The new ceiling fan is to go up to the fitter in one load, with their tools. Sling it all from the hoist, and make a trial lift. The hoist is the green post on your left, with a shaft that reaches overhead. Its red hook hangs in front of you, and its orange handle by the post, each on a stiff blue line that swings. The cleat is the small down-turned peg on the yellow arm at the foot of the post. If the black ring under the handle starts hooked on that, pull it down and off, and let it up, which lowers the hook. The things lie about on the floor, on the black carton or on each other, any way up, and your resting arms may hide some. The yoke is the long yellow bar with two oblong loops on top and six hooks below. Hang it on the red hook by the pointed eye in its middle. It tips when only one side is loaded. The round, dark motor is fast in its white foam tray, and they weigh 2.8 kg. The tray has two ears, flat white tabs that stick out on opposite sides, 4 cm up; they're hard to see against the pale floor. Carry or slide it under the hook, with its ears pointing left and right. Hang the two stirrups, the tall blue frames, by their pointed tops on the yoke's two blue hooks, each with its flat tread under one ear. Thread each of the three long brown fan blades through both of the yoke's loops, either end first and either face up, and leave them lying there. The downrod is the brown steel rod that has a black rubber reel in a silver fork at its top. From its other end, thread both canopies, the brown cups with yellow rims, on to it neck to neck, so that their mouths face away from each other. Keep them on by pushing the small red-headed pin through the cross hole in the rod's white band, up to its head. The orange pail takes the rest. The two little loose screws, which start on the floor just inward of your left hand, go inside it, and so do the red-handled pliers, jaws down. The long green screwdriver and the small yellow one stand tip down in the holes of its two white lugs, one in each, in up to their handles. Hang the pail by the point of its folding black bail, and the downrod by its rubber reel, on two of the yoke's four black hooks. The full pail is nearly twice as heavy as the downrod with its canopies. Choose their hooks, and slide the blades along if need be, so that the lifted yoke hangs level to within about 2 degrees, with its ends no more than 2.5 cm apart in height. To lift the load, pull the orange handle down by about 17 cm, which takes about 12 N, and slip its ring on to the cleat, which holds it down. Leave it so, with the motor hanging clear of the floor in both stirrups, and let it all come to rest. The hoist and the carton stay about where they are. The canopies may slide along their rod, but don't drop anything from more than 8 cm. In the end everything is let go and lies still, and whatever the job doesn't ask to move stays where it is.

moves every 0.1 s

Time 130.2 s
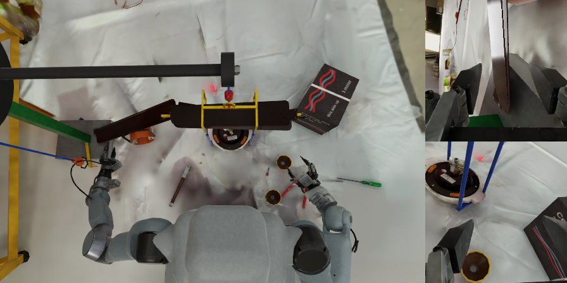C579 R571819294464551578571461559073e580755151 L344865320497537593528590465049e387769206

R506538490498505508507e504503504
R506538491498505508505e508504506
R504540490497503508507
R505540492498504508506
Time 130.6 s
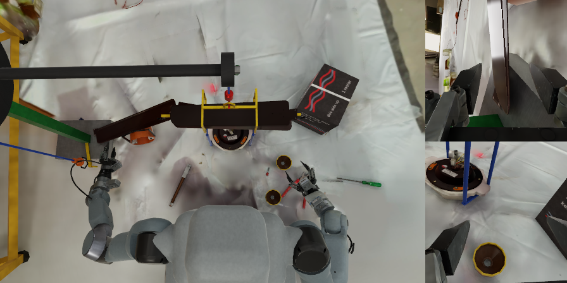C579 R573835290462548579579472554083e581757154 L344865320497537593528590465049e387769206

R506539494498504508500
R504526495498502505500e508506508
R504525496499502504506e510506509
R504531496499503506506
